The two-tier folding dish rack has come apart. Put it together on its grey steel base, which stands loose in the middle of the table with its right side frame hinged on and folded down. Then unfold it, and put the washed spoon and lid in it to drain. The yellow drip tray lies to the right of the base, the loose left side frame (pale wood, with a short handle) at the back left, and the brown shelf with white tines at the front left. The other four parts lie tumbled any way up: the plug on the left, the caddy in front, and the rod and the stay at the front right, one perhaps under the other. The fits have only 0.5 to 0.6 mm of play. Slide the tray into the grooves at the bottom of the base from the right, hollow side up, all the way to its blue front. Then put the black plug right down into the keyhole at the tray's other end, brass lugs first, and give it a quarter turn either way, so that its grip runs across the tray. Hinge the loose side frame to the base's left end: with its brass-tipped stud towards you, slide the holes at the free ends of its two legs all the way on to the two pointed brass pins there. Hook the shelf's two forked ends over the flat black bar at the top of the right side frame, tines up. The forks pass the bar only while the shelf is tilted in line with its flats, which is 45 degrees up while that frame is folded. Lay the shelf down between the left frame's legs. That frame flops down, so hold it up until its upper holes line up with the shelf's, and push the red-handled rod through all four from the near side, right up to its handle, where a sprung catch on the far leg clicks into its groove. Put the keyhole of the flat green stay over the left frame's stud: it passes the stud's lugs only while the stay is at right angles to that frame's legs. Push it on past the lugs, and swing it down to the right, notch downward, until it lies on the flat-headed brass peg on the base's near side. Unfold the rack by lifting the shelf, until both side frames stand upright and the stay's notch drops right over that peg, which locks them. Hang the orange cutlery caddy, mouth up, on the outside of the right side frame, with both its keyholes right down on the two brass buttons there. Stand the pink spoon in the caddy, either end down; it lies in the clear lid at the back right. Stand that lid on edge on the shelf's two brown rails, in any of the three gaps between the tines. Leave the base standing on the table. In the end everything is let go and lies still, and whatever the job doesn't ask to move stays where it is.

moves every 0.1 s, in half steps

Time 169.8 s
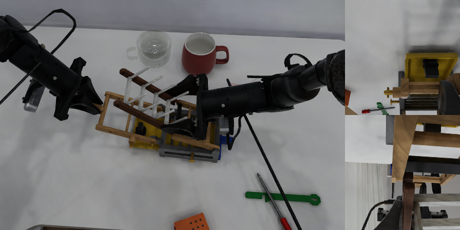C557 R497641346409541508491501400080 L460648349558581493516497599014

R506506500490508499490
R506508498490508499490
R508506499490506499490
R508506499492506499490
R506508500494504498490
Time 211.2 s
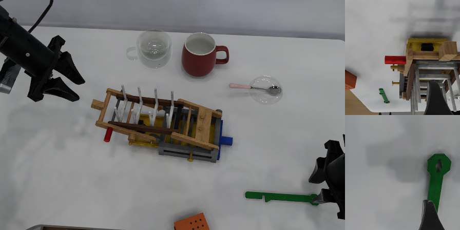C557 R571658307486599500488498401035 L453634350559581493516497599033

R474502506492498503500
R468502506490500503500
R470500506490498505500
R474500506492498505500
R478500504492498503500
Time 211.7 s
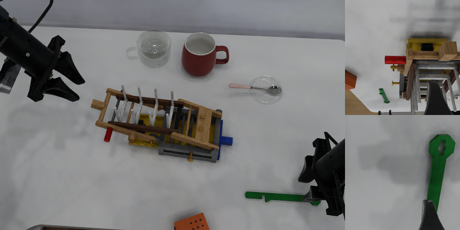C557 R566658308485599495489493401035 L453634350559581493516497599033

R480500503492498503500
R482500503492500503500
R482500503494500502500
R486500503
R492500503
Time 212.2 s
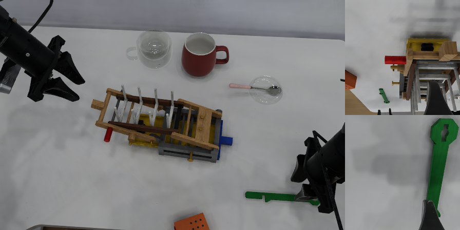C557 R563659308484598492490490401035 L453634350559581493516497599033

R496498502
R498498502
R498498502
R498498502
hold
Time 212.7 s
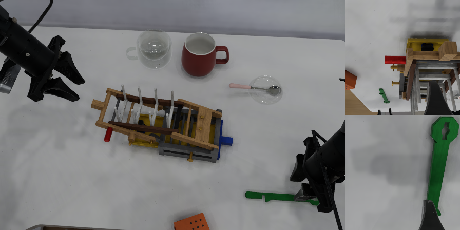C557 R563659309484598491490489401035 L453634350559581493516497599033

hold
hold
hold
R498520500504500500500
R496534498510500499500
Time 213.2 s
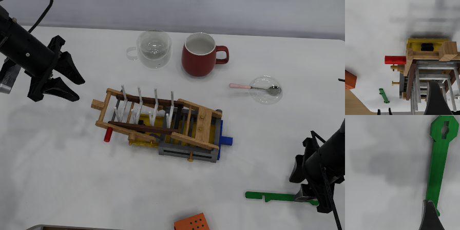C557 R562660308483598491490489401035 L453634350559581493516497599033

R496542500514500497500
R500536500514502495500
R502530500508502495500
R504526498506502496500
R504522498
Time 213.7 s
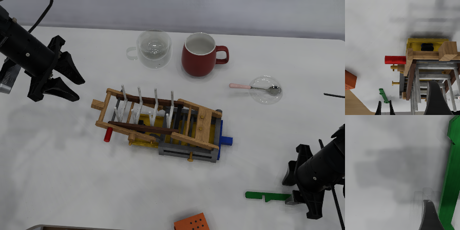C557 R560667309483599498489496401035 L453634350559581493516497599033

R504520498
R506518496
R506518498
R506516498
R506510498
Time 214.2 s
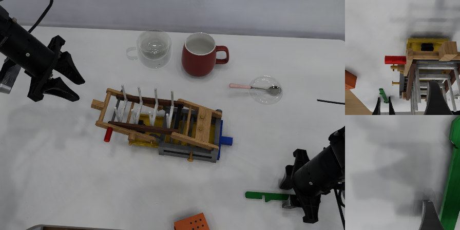C557 R560670308483599498489496401035 L453634350559581493516497599033

R508506499
R508506499
R508506497
R508506497
R508506497
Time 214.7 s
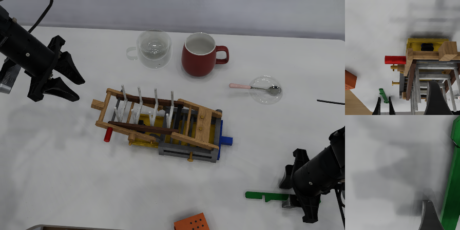C557 R560670308483599498489496401035 L453634350559581493516497599033

R508506497
R508506497
R508506497
R508506497
R508506497
R508506497
R508506497
R508506497500500496465
R508506497500500496465
R500500500500500500480
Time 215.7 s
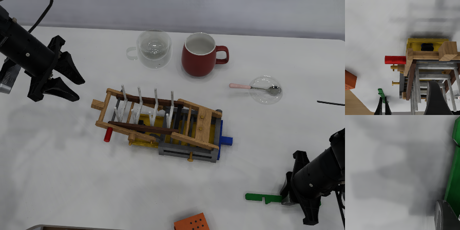C557 R560670307483598497489495401013 L453634350559581493516497599033

R500500500500500500487
R500502500500500500487
R500500500500500500488
R490472501502498502490 L509498487490492499500
R482444501502496504490 L518496475482484497500
R478434504502494504490 L520494471478482496500
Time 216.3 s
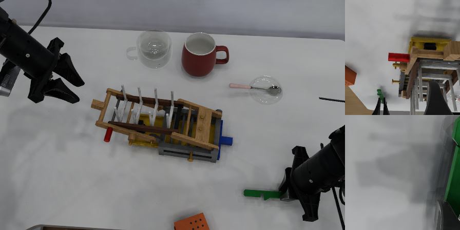C557 R558665309481598499491497400013 L453634349559580492511502599033

R460440501505488508490 L524492468476482496500
R442450502509482511490 L526492468475480494500
R430456505511480515490 L526492468475480494500
R424458507513478517490 L524492468475480494500
R423458512513478517490 L524490468475480494500
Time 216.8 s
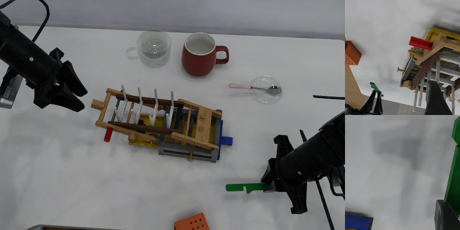C557 R545656309473596501505502400013 L456632342562577487498518598033

R421458512515478517490 L526490466473478494500
R445468512511486513490 L520492476482484495500
R443468516513484513490 L520492476482484495500
R435464519515482515490 L522492474479484493500
R421456522517478517490 L524492470475480494500
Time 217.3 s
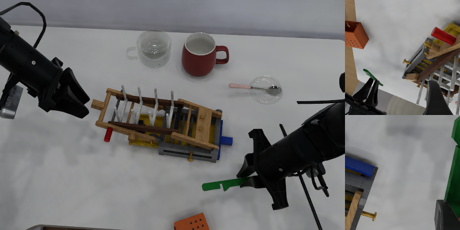C557 R532650310464593503518510402013 L459631337565574485486531594033

R441466516513484513490 L520494476482486495500
R441464516513484515490 L520492476482486495500
R435462517515482515490 L522490474479484493500
R421456520517478519490 L524490468475480494500
R441464516513484513490 L520492476482486495500
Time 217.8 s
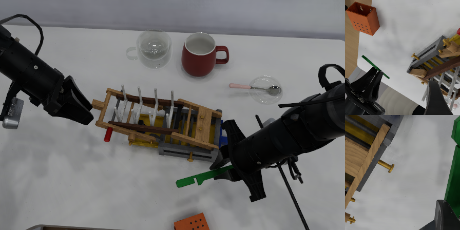C557 R519644312454589504530520407013 L461630333569571483477543587033

R441464516513484515490 L520492476480486495500
R433462517515482515490 L520492475477484494500
R421456518517478519490 L524490468475480494500
R415454518515476519490 L524490466473480494500
R415454518515476519490 L524488468473480494500
